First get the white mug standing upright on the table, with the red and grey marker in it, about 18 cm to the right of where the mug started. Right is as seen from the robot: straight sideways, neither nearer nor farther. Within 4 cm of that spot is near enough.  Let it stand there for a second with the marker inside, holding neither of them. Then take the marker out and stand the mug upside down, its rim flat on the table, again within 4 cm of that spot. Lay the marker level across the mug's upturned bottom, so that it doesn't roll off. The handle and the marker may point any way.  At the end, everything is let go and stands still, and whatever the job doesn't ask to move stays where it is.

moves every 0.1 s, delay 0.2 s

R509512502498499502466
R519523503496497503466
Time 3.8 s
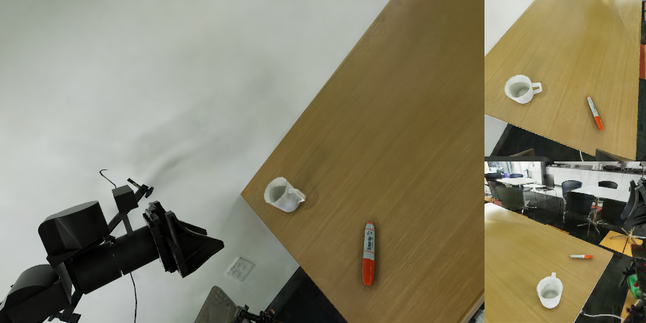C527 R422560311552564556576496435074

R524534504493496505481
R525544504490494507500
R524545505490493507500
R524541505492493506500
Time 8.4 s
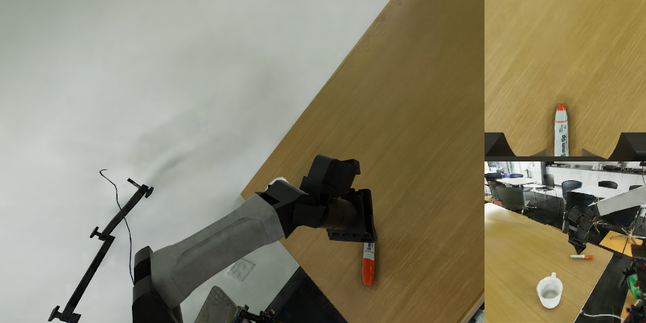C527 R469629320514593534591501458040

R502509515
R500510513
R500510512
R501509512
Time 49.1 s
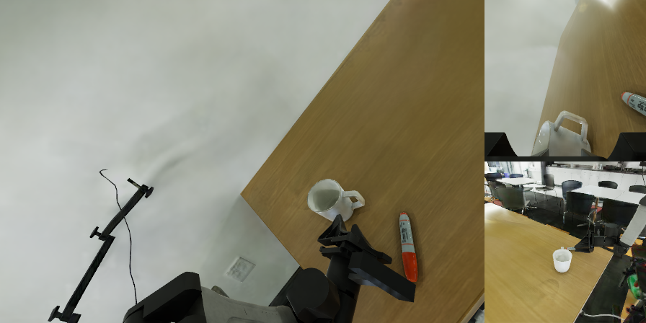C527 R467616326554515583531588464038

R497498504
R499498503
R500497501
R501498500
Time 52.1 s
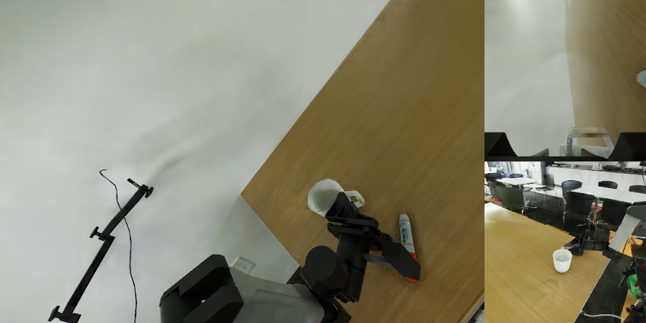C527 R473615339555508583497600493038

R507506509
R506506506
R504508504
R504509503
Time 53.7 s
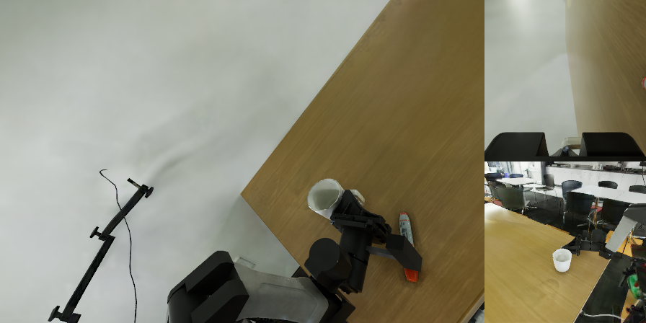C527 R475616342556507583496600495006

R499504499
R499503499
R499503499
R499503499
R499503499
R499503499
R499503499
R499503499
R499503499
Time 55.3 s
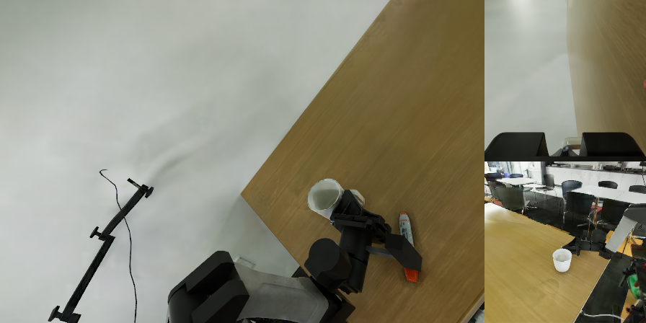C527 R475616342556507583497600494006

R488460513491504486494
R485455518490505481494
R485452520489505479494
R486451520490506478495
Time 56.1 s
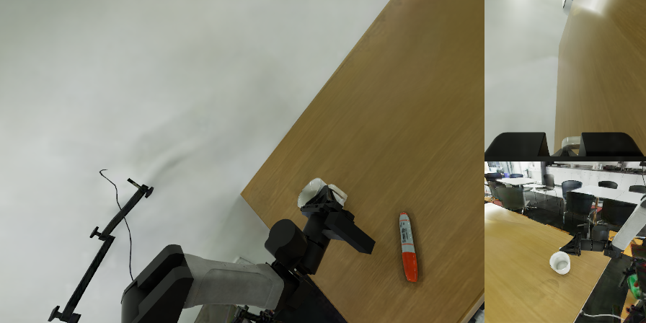C527 R464609350563515576520591465005

R510462498474500457495
R510465497468500452495
R508468498464499448495
R507470498461499445495
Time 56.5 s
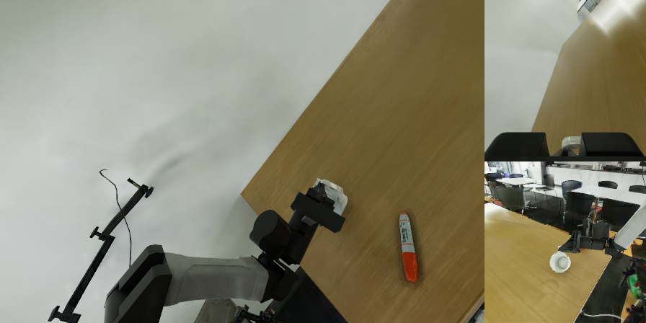C527 R464606351564513576552565445005

R507469497461499444495
R509464497461498443495
R510456500463497442495
R511457499463498443495
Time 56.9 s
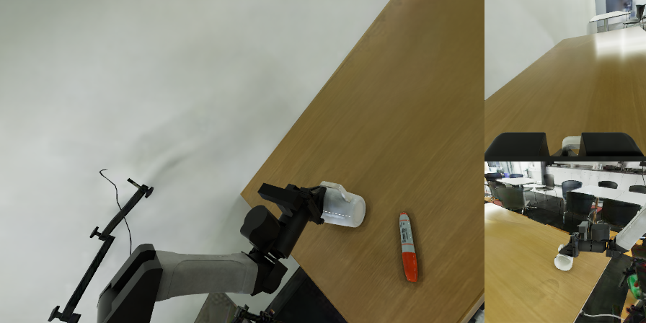C527 R462610352564515575576503435006

R511458498464498445495
R510457500467498448495
R508459502470497451495
R502472506474499462495
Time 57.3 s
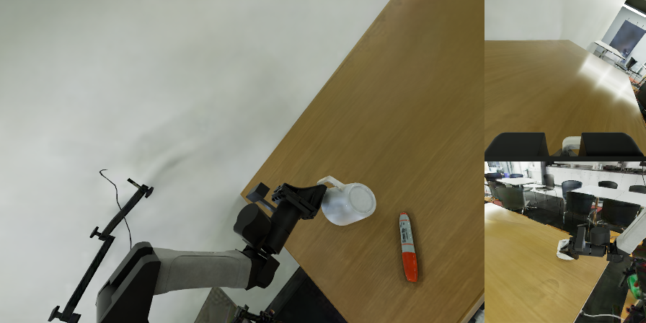C527 R462610351565514575566441454005

R497485510477501473495
R493493513480503481495
R493491516483504484495
R497484518486505484495
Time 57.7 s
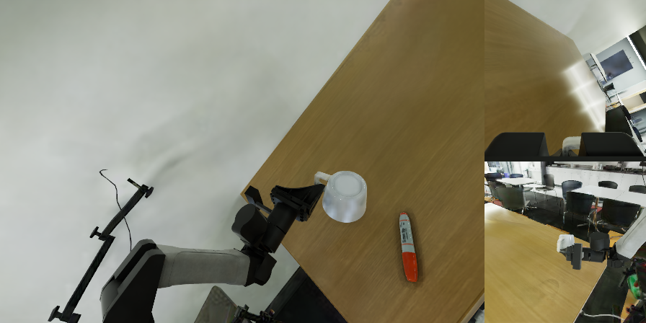C527 R460615351565520573548414481005

R501478520488505483495
R502475522489506482495
R502477521489506483495
R501484520488506485495
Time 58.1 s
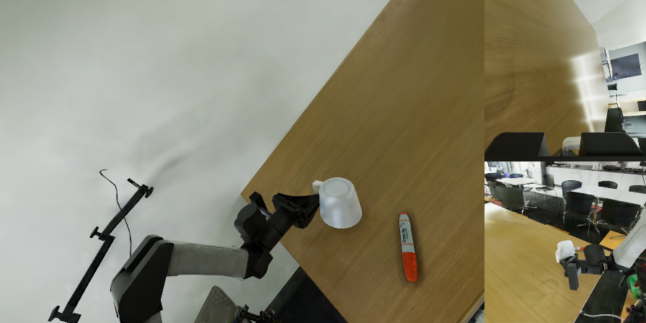C527 R455624354568531567539408504005

R501489519488506486495
R505491516493505489495
R508490513498504492495
R510486512502504494495
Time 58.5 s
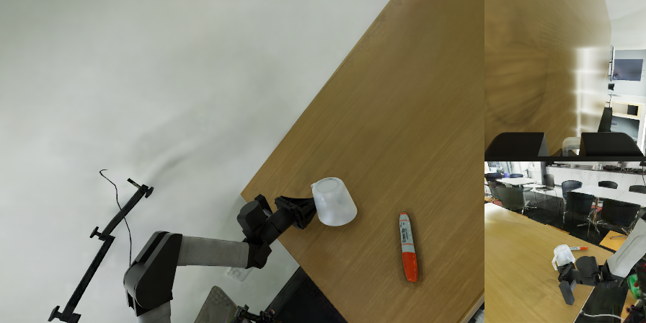C527 R451632357571539559530408525005

R511479512505504496495
R509483511505503498495
R507487511506503499495
R506489511506502500495
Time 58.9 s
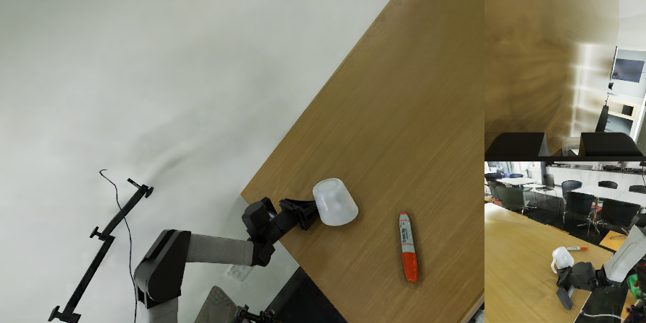C527 R452635357573540556527409530005

R505492510506502501495
R504494510506502502495
R504497509506502502495
R503500509506501503495
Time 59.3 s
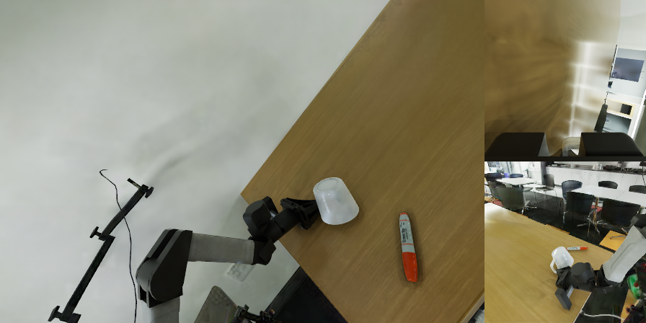C527 R453635358574539555526408531005

R502501508506501504495
R502500508506501504495
R501500508506501504495
R501500507506501504495
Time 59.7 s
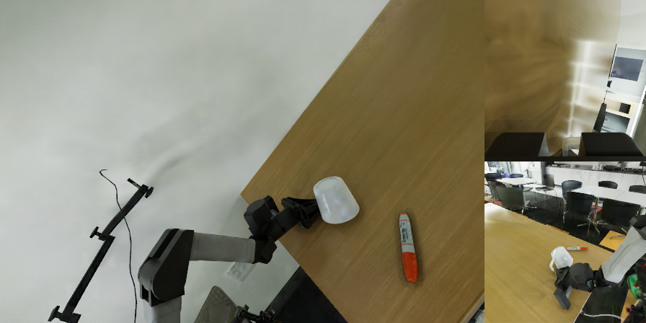C527 R454635358574539554526408531005

R501500507506501504495
R501500507506501504495
R500500506506501504495
R500500505505500503495
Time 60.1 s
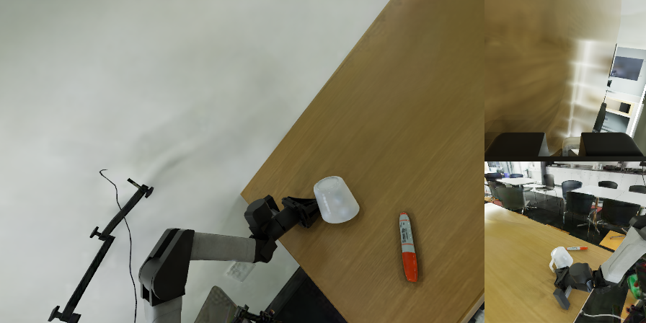C527 R454635358575539554526408530005

R499500504504500503495
R499501503503499502495
R499501502
R499501502
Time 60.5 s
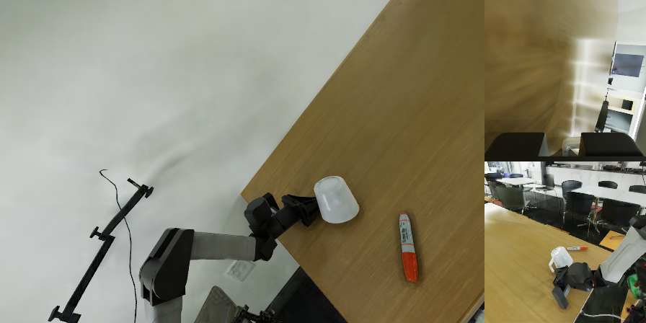C527 R454635359575538554528408526005

R499501502
R499501501
R499501501
hold
hold
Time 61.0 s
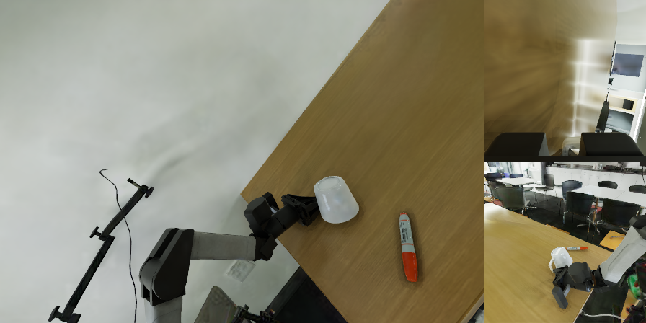C527 R454635360574538555529408525005

hold
hold
hold
R499502498498500501514
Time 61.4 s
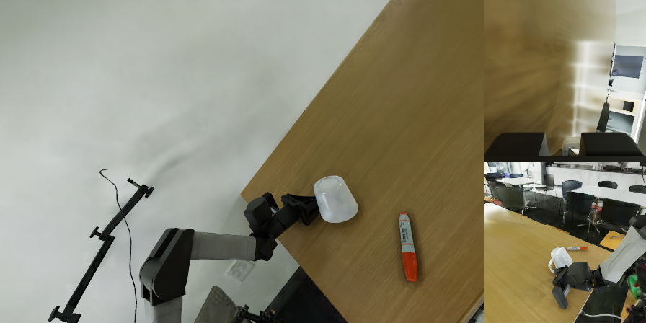C527 R454635360574538556529408525005

R499502499
R499502499497500502500
R501500497497502501490
R501500498497501502493
R502497498
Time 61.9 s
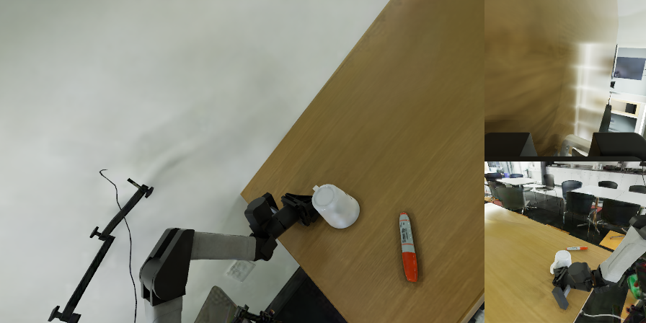C527 R453637360572541556531409527011

R502496498498502501506
R501496499498501500505
R495494495
R489492491
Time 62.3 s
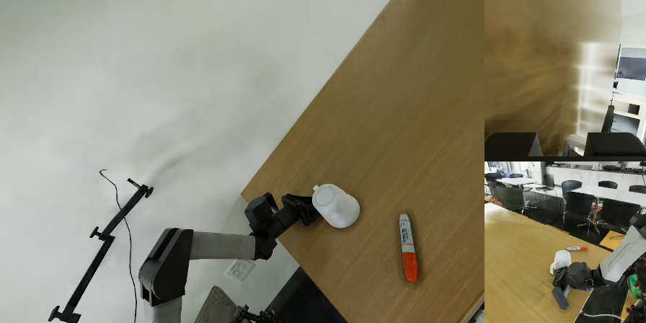C527 R453636360572542556532409528013

R482485485500503502500
R477478483502504504500
R475463481507508508500
R476448481513511510500
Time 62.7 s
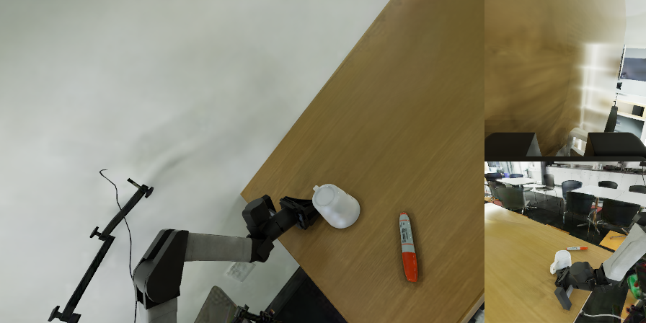C527 R449636356570547555536412530014

R488440479518513511500
R501435480522515511500
R516442478521515511500
R527454472520515512500
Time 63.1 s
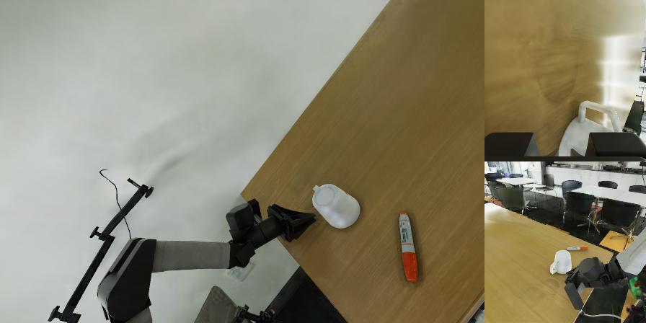C527 R440629347565557551554419522014

R527466476515512507500
R525471475514510508500
R525472474513509509500
R521469482513507506500
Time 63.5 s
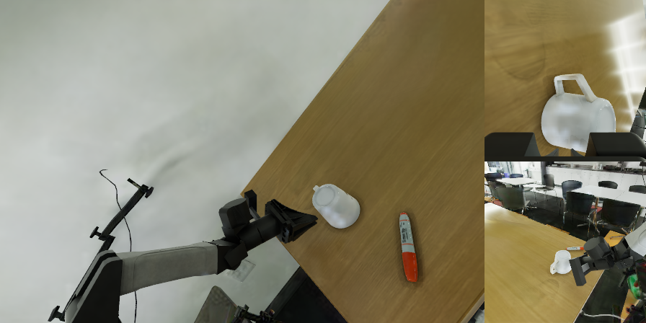C527 R446624338562561548569428503014

R528465480514508505500
R528467477514508507500
R524469483512507505500
R529468482513508505500
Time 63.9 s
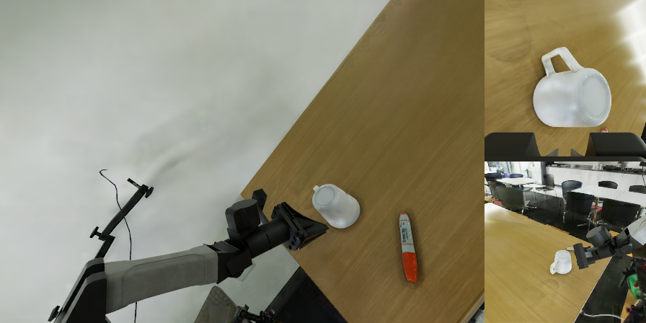C527 R451623329555568549580441491014

R532467482514508506500
R530463491513506502500
R538458491515508501522
R541458489515508502522
